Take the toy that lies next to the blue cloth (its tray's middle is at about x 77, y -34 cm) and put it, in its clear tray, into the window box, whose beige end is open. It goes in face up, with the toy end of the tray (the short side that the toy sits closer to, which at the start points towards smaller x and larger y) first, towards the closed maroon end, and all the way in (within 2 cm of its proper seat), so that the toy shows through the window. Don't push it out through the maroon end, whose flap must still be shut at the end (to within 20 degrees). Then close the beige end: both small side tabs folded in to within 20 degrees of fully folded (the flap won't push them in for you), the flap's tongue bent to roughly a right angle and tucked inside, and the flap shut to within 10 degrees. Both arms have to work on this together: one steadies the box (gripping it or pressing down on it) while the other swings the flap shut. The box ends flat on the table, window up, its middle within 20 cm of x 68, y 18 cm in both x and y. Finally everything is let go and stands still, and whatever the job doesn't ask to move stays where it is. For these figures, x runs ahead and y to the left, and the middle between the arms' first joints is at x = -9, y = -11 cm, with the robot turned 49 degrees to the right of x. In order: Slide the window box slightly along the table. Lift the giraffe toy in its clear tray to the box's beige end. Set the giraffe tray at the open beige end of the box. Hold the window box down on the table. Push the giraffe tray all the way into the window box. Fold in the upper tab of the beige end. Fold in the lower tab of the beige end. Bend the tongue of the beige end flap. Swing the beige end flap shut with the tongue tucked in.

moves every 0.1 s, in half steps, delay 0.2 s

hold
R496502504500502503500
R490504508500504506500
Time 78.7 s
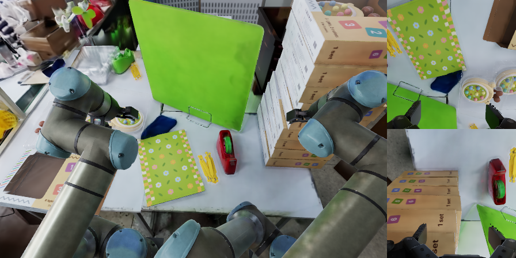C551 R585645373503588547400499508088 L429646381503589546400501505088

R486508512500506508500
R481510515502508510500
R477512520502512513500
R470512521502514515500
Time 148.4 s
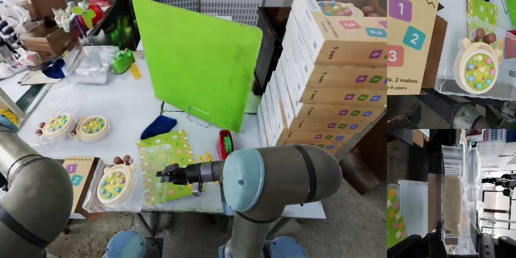C551 R456702351403526504474403501042 L359687334562578506577437514087

R500510500 L498500490500496508500
R500508500 L498498493500496508500
R500508500 L498500493500496508500
R500508500 L498500493500496508500
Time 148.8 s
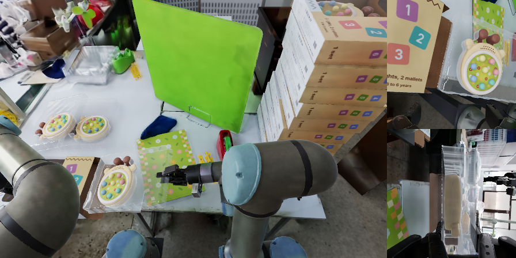C551 R456704351403526504474403501042 L358687332557582508580442515087

R500508500 L497500495499498507500
R500508500 L497498495500498506500
R500508500 L498498493500498506500
R500508500 L500500494500498506500
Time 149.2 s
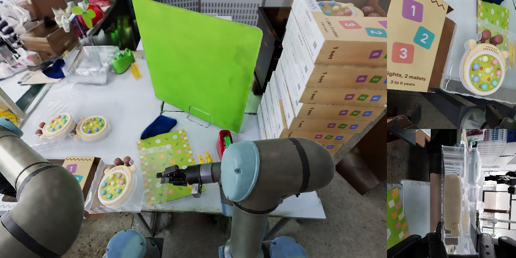C551 R456705351403526504474403501042 L358687332554584508582446517087

R500508500 L498500493499498507500
R500508500 L497500495500498508500
R500508500 L497500495500498508500
R500508500 L498500496500496506500
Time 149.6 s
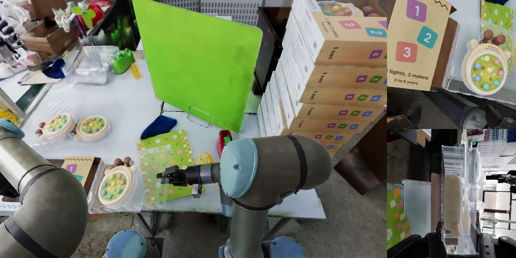C551 R456706351403526504474403501042 L358687330550586509584449518087

R501508499 L500500494500496506500
R501508499 L498498496500498506500
R500506500 L498498496
hold
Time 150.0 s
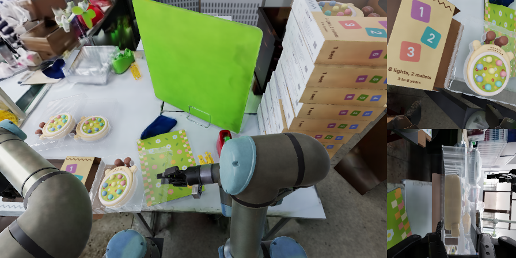C551 R456707351403526503474403501042 L358687330546588510586452519087

hold
hold
hold
L497502500500500497500
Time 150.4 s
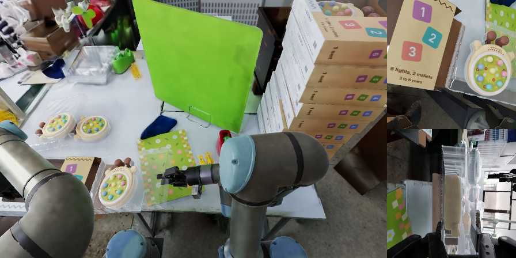C551 R456707351403526504474403501042 L358687329546588510586453519087

L493506502501498490500
L483510504503496479500
L471516506508494467500
L458522508512490460500
L442530507516486452500
L428536505520480448500
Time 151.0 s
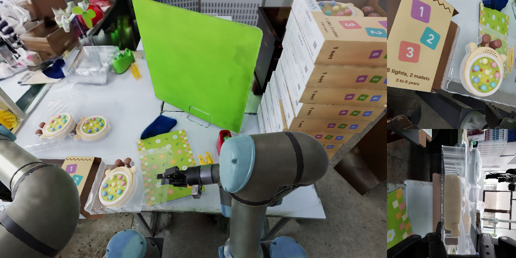C551 R456708351403526504474403501042 L354689330558580514578440520087

L411546501525474445500
L399558493528466447500
L386570484531460450500
L381582474531456453500
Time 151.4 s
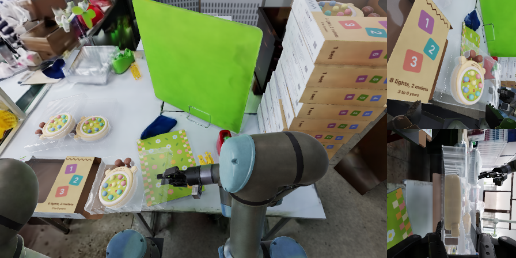C551 R456708351403526504474403501042 L340696331577554533551416519087

L378592463530452457500
L383600454528450463500
L392602446524452470500
L408600444520456475500
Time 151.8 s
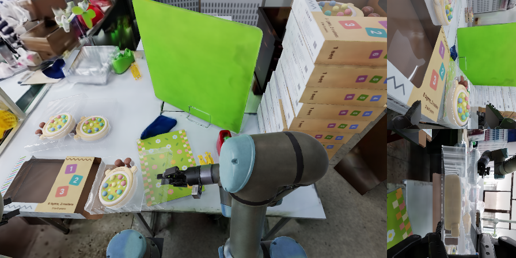C551 R456708351403526504474403501042 L319711326575522562520403511087

L424590447516462479500
L444572458511470485500
L467546473505482491500
L487522488501492496500
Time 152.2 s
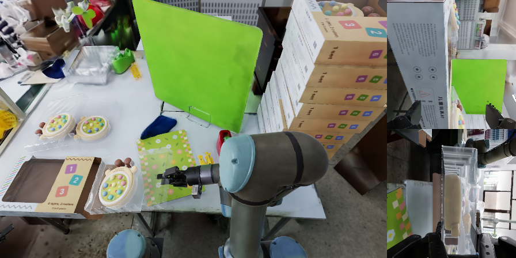C551 R456708351403526504474403501042 L301730316555502583502400501087

L496506496
hold
hold
hold
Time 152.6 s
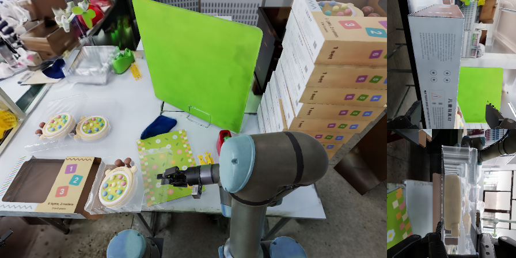C551 R456708351403526504474403501042 L300732314553500585500400500087

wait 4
L506508508
R499502499 L511514515
L515520525
R499504499 L514516526
L514516526
R499504499 L514514523
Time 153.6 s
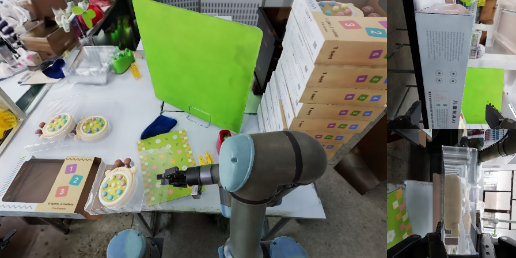C551 R456708351403526504474403501042 L301735316552500585499400500087

L514514523
L509508516
R500504500 L511502521
R497506500 L514498523
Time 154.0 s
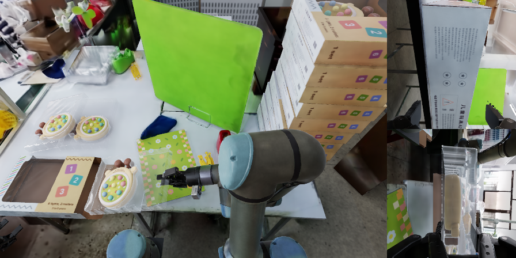C551 R456708351403526504474403501042 L304739320552500585499400500087

R497508500 L519496530
R497504500 L513496522
R487506499 L513496522
R476506500 L513496522
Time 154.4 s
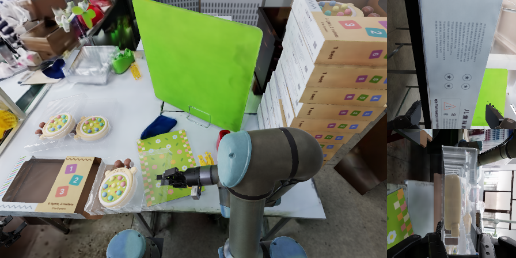C551 R455709351403526504474403501042 L306739324552500585499400500087

R477508498 L512496519
R479506500 L510496519
R476508500 L511498521
R477506501 L510496519
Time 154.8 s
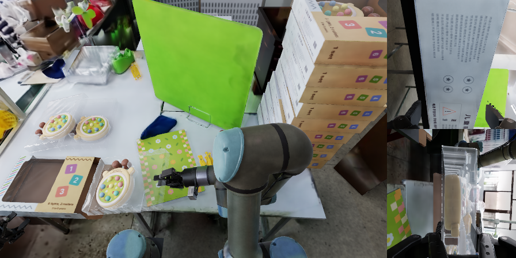C551 R452710351403526504474403501042 L308739328552500585499400500087

R479506500 L511496518
R477506501 L511496518
R476506500 L512496519
R480506501 L509496516
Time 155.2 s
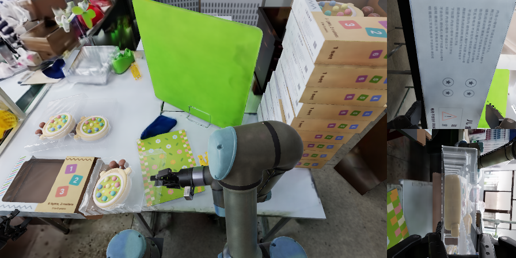C551 R447711351403526504474403501042 L311739331552500585499400500087

R482506500 L509496516
R482506500 L508498515
R484504499 L508498515
R486504501 L505496510
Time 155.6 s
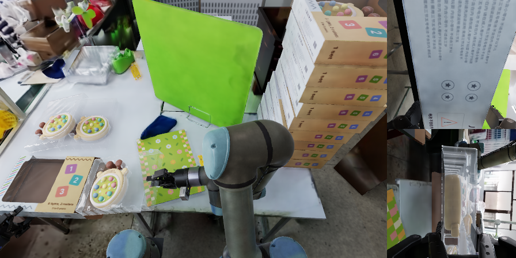C551 R444712351403526504474403501042 L312739334552500585499400500087

R486504501 L503496505
R486504501 L500496500
R489504501 L501496501
R490504499 L501496501
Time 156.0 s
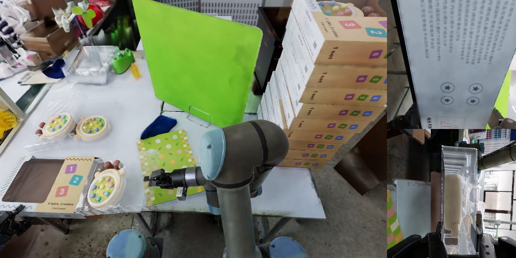C551 R441713351403526504474403501042 L313739335552500585500400500087

R492504500
R493502499
R494502500
R493502499
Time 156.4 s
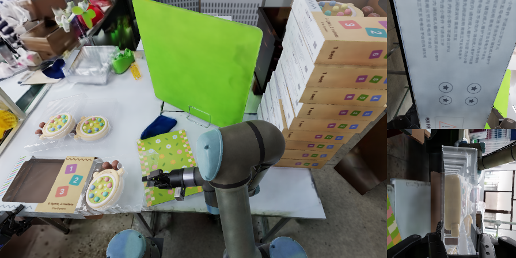C551 R439713352403526503474403501042 L313739335552500585500400500087

R494502500
R494502500 L500498500
R494502500
R494502500
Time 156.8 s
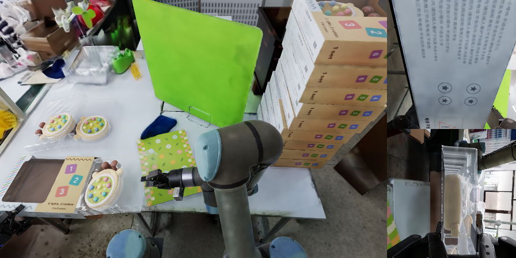C551 R438714352403526503474403501042 L313738335552500585500400500087

R496502499
R496502499
R493504499
R494502500
